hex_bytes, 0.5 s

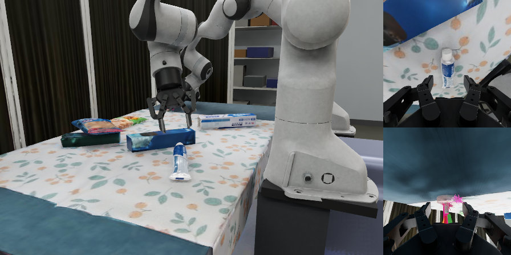R -125 259 1422, -65 56 -51, 62 0 -79, 63. L -44 191 751, 16 87 -46, 98 -17 2, 60. Camera 282, 0 25 97, 100 1 0

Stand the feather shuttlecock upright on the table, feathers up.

8017FD7FA8008008004248008008008008008004B4
